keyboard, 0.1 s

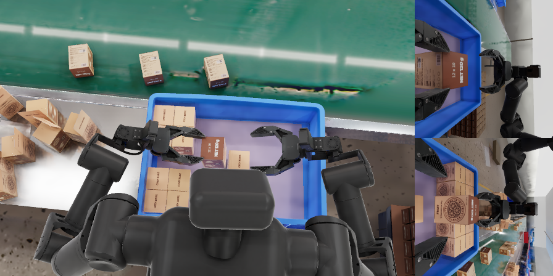R 135 1084 325, -94 33 4, 4 0 100, 100. L -1 1094 333, 96 28 -5, -6 1 -100, 67. Camera 1323, 1 95 32, 100 -1 0

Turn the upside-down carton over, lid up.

R> x1 L> a1 l1 x10
